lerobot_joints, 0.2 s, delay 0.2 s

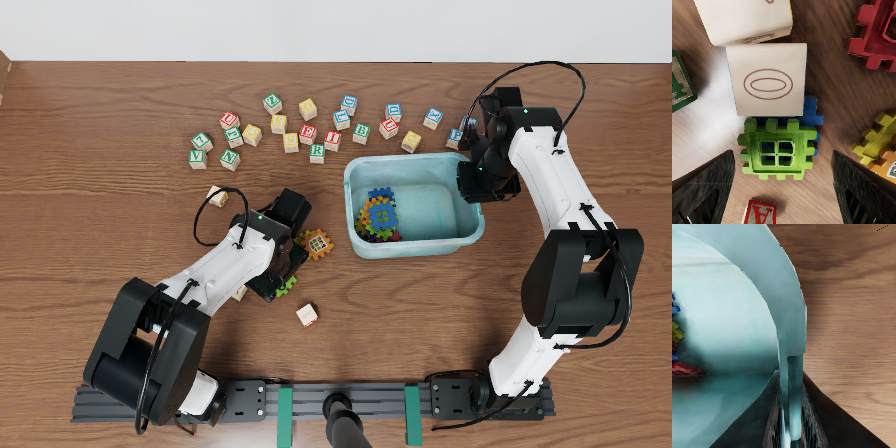R joints 1 112 91 -70 -1 -3, 364 -244 103, -1 1 -100, 6 -100 -1, 13. L joints -28 94 51 -47 0 -78, 231 131 27, 0 -1 -100, 78 -62 0, 69. Camera 20 37 893, 35 -2 -94, -1 -100 2
{"right_j1.pos": 1.3, "right_j2.pos": 112.0, "right_j3.pos": 91.1, "right_j4.pos": -70.4, "right_j5.pos": -1.2, "right_j6.pos": -3.2, "right_grip.pos": 13, "left_j1.pos": -28.3, "left_j2.pos": 94.2, "left_j3.pos": 51.0, "left_j4.pos": -46.6, "left_j5.pos": 0.3, "left_j6.pos": -78.4, "left_grip.pos": 69}

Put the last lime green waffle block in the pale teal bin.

{"right_j1.pos": 1.3, "right_j2.pos": 112.0, "right_j3.pos": 91.1, "right_j4.pos": -70.4, "right_j5.pos": -1.2, "right_j6.pos": -3.2, "right_grip.pos": 6, "left_j1.pos": -28.3, "left_j2.pos": 95.9, "left_j3.pos": 51.0, "left_j4.pos": -46.3, "left_j5.pos": 0.5, "left_j6.pos": -78.4, "left_grip.pos": 70}
